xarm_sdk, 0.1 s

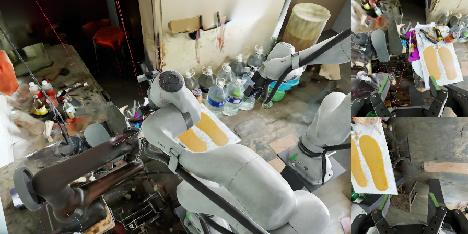R 361 -209 153, 2 33 -95, 1 -95 -33, 90. L 347 353 397, 48 -2 -88, -1 -100 2, 90. Camera -266 591 1173, 55 -30 -78, -47 -88 1
right.set_servo_cartesian([361.2, -208.7, 152.8, -161.0, -1.5, 0.1])
right.set_gripper_position(843)
left.set_servo_cartesian([346.9, 352.9, 396.7, 178.4, -28.9, 0.5])
left.set_gripper_position(846)

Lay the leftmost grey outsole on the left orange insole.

right.set_servo_cartesian([355.6, -234.7, 168.5, -157.9, -2.1, 0.1])
right.set_gripper_position(850)
